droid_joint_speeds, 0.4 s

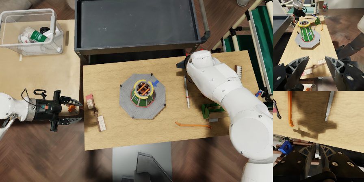R joints 6 -74 -62 -49 -38 -27 12, 653 -266 86, 46 -15 -88, -10 97 -21, 10. L joints -31 -19 51 -88 -56 -9 -69, 388 252 224, -2 -70 -71, -100 2 0, 45. Camera 308 22 861, 24 -1 -97, -4 -100 0

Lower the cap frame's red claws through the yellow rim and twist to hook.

[0.32, 0.14, 0.22, -0.19, 0.58, -0.33, 0.32, 1.00, 0.00, 0.00, 0.00, 0.00, 0.00, 0.00, 0.00, 0.40]
